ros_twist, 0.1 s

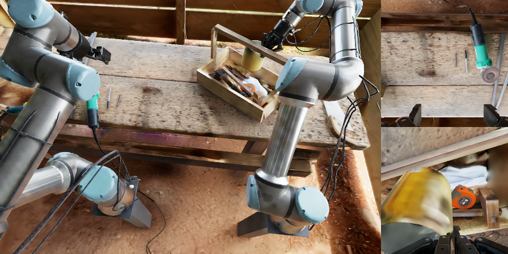R 713 -250 206, -38 46 -80, -80 -60 3, 8. L 372 421 412, 46 1 -89, -1 100 1, 87. Camera -180 44 963, 50 3 -86, 9 -100 2

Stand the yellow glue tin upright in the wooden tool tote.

right_twist: {linear: {x: -0.016, y: 0.012, z: -0.038}, angular: {x: -0.01, y: 0.02, z: 0.26}}
right_gripper: {position: 0.000}
left_twist: {linear: {x: 0.000, y: 0.000, z: 0.000}, angular: {x: 0.00, y: 0.00, z: 0.00}}
left_gripper: {position: 0.088}
